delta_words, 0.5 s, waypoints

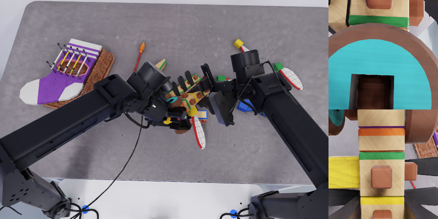R 84 637 317, -74 64 18, -43 -67 60, 31. L 47 644 228, 69 71 -15, 63 -69 -37, 51. Camera 824, 0 92 39, 100 0 0

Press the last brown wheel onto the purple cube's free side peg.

R left 13 up 13 near 7 ccw 2 tipleft 4 close 15 L right 10 down 11 away 2 cw 2 tipright 2 close 15
